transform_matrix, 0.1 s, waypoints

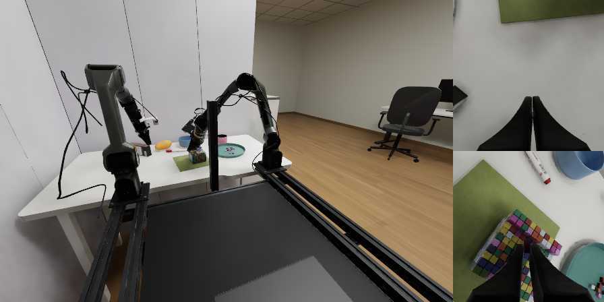R 273 2 94, 66 7 -75, 56 -71 43, 6. L 315 238 135, -1 -26 -97, -100 -5 3, 0. Camera -613 165 442, 85 -34 -39, -37 -93 0
right matrix: 0.504 0.555 0.662 0.273 0.698 -0.713 0.067 0.002 0.509 0.428 -0.747 0.094; gripper: 0.006
left matrix: 0.055 -0.998 -0.012 0.315 -0.965 -0.050 -0.259 0.238 0.258 0.026 -0.966 0.135; gripper: 0.000

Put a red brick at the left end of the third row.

right matrix: 0.360 0.605 0.710 0.274 0.815 -0.574 0.075 0.017 0.453 0.552 -0.700 0.100; gripper: 0.002
left matrix: 0.057 -0.998 -0.013 0.315 -0.965 -0.052 -0.259 0.238 0.257 0.027 -0.966 0.135
